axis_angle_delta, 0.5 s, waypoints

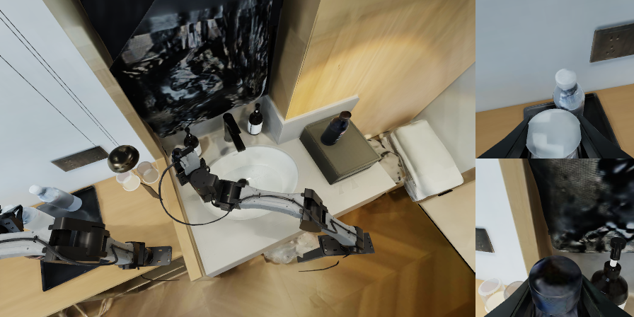R 285 223 193, 81 59 -7, 58 -81 -5, 35. L 128 729 184, 83 25 -50, 22 -97 -12, 36. Camera -102 46 889, 46 -3 -89, -6 -100 0

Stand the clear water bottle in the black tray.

right position: 0.1 -0.6 -2.5; rotation: -0.17 0.04 -0.98 4.0; gripper: 0.0
left position: 0.7 1.9 -3.0; rotation: -0.89 -0.43 0.12 6.5; gripper: 0.0
